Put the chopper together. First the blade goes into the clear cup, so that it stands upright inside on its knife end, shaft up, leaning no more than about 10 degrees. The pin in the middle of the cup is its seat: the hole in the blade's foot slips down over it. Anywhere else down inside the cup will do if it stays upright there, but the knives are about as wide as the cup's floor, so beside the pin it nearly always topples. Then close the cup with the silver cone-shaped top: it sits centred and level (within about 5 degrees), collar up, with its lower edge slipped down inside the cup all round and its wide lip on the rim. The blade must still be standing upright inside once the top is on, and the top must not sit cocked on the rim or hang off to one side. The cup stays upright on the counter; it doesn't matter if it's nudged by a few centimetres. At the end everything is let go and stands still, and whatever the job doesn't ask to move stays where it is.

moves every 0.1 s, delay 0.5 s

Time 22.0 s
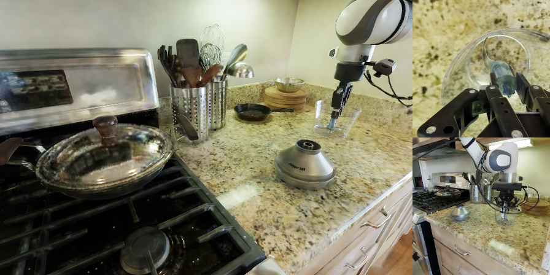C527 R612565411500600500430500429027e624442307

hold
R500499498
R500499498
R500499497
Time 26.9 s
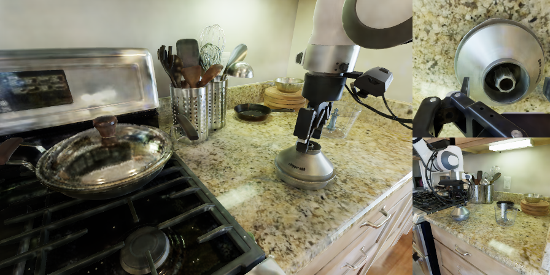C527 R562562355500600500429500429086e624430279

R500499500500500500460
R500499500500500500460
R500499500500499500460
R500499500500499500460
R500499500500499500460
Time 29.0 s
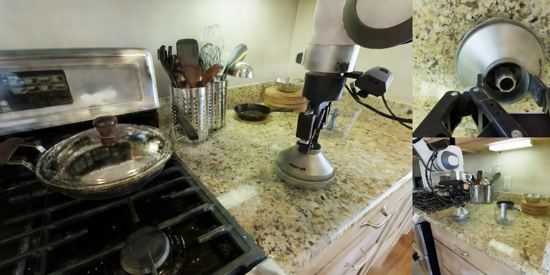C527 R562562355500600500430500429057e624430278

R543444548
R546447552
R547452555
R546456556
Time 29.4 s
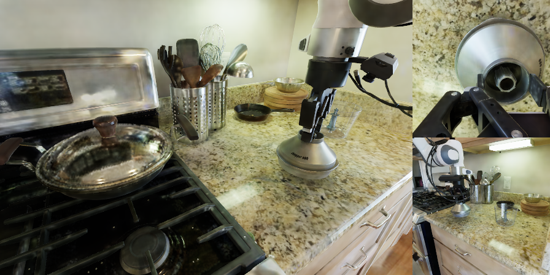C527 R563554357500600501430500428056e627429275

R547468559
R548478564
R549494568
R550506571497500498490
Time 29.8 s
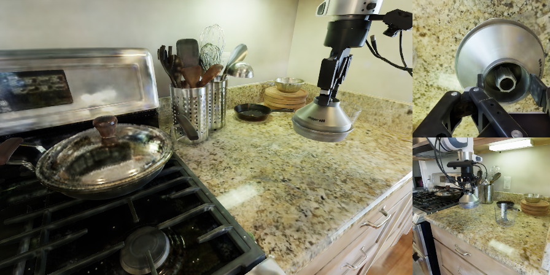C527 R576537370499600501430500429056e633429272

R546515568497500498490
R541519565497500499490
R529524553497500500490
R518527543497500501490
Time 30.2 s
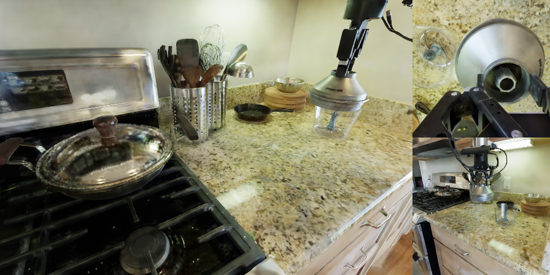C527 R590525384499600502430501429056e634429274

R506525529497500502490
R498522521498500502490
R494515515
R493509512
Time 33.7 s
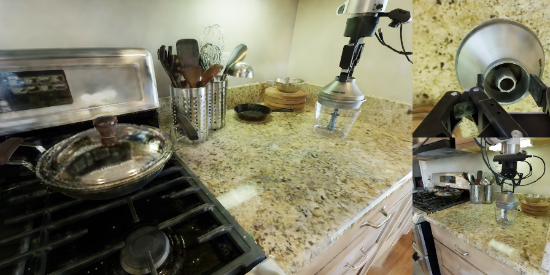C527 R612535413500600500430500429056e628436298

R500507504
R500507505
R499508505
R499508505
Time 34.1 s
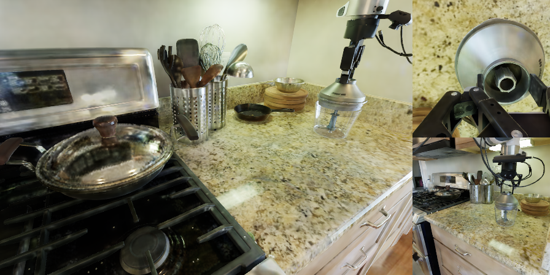C527 R612536412500600499430499429056e628436298

R499509505
R500510505
R500510506
R500510505
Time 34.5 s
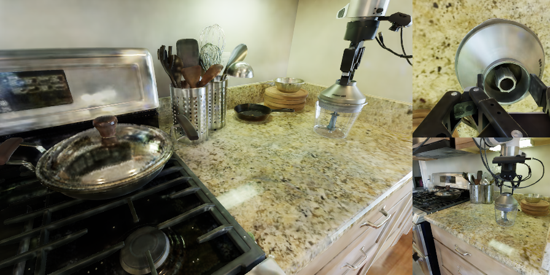C527 R612537411501600499430499429056e628436298

R500511505
R500511505
R500512506
R500511506
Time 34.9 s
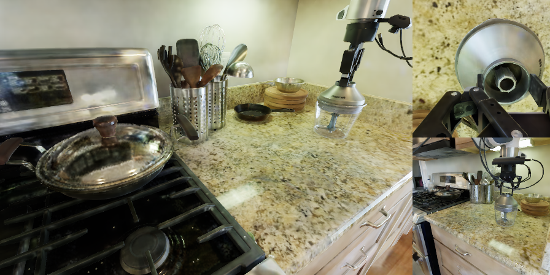C527 R612538411500600499430500429056e628436298

R499509507
R499507507
R499506507
R499505507
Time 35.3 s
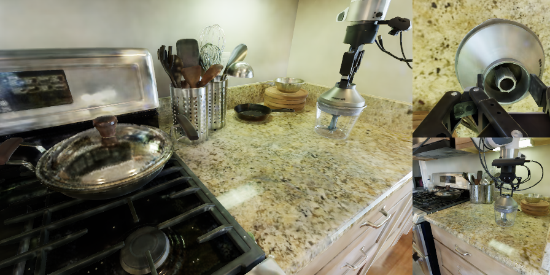C527 R612540411500600499430500429056e628436298

R499505507
R499505506
R499503505
R500503504
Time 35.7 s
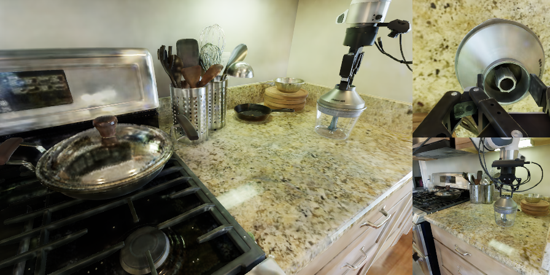C527 R612541411501600499430500429056e628436298

R501502504
R501502503
R500502503
R500502502
R500502501
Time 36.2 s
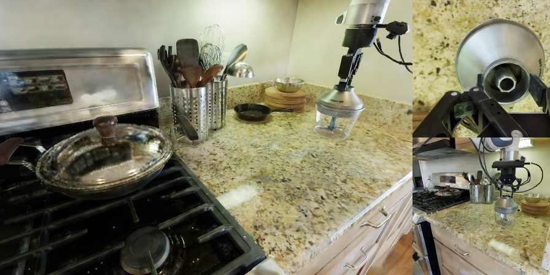C527 R612541411500600500429500429056e628436299

R501502500
R501502499499500500526
R501502499499500500526
R501502499499500500526
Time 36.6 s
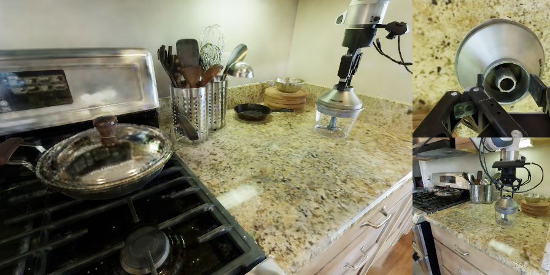C527 R612541412500600500429500429056e627436299

R500500499500500500518
R499497499500500500509
R498494499
R498494499
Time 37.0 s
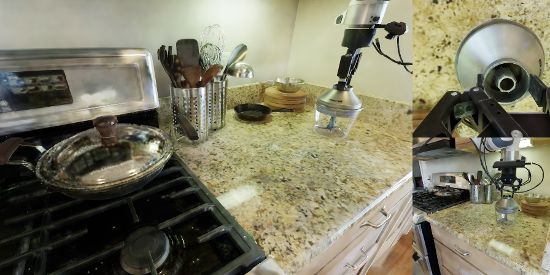C527 R612542413500600500430500429060e627437300

R499496498
R500497497
R500498496
R500498496
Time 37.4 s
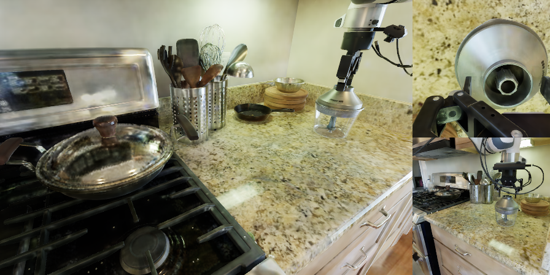C527 R612543413501600499429500429082e627437300

R500498496
R500490496
R500481496
R500464497
R500449499
R501449500
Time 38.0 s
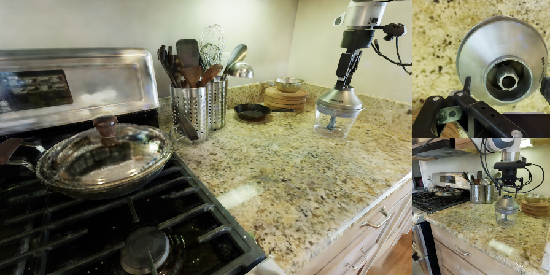C527 R612542413500600500430500429082e627437300

R502455500
R503474501
R504490502
R504500503
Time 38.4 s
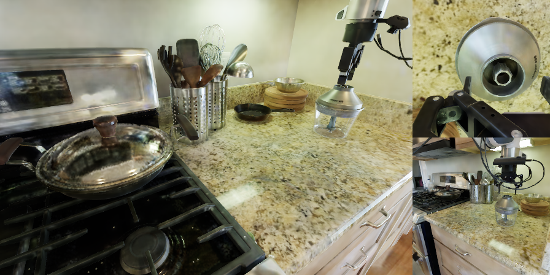C527 R612538412500600499430499429082e628436299

R504504503
R504504503
R504504503
R504503504
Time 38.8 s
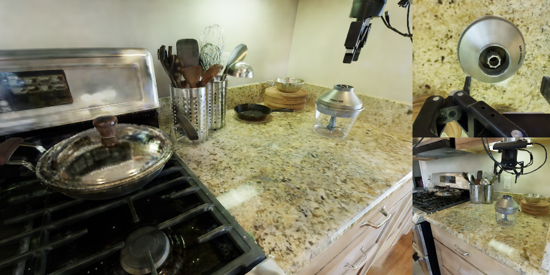C527 R611523412498600500430499429082e629434294

R502501504
R501500503
hold
hold
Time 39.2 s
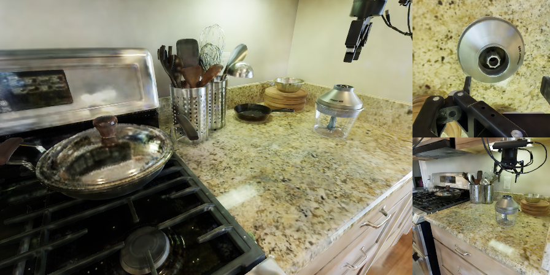C527 R611523411499600499430499429082e629434294

hold
hold
hold
hold
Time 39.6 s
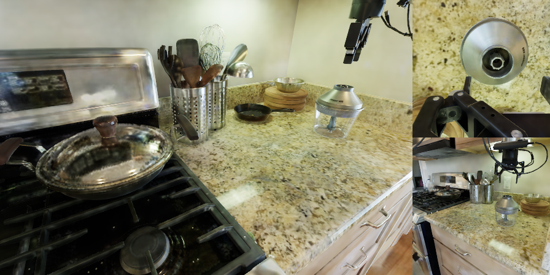C527 R612524412500600499429500429082e629435295

hold
hold
hold
hold
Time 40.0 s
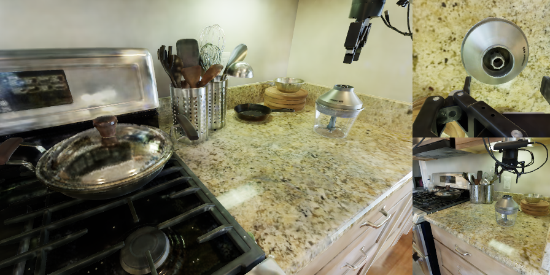C527 R612523413501600499429500429082e629435295

hold
hold
hold
hold
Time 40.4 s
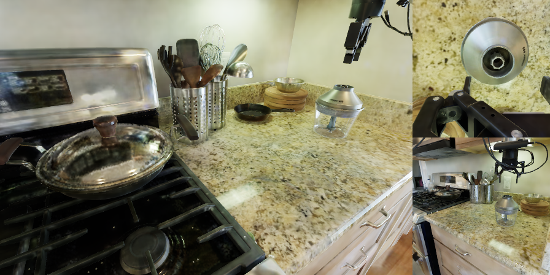C527 R612523413501600499429500429082e629435295

hold
hold
hold
hold
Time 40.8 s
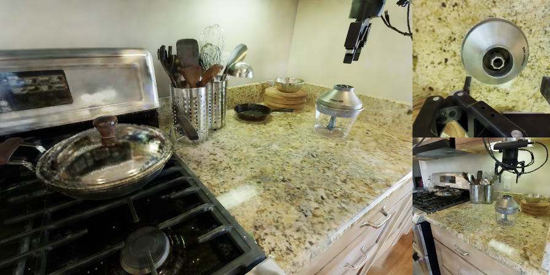C527 R612523413501600499429500429082e629435295

done
